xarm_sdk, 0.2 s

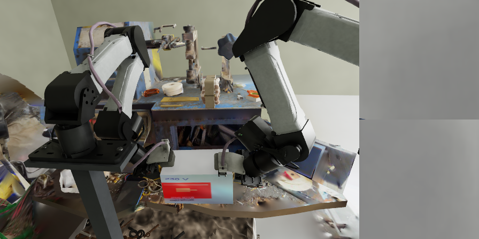R 205 -10 64, 48 46 -75, 83 3 55, 0. L 198 217 64, 29 -51 -81, -95 -3 -32, 0. Camera -315 24 492, 89 21 -41, 18 -98 -9
right.set_servo_cartesian([205.5, -10.3, 64.2, 143.4, -21.7, 107.3])
right.set_gripper_position(0)
left.set_servo_cartesian([198.4, 217.4, 64.1, -158.3, -29.2, -99.0])
left.set_gripper_position(0)

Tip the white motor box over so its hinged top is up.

right.set_servo_cartesian([201.1, -26.8, 68.5, 144.4, -21.6, 107.1])
left.set_servo_cartesian([197.0, 223.6, 72.0, -158.2, -30.0, -100.3])
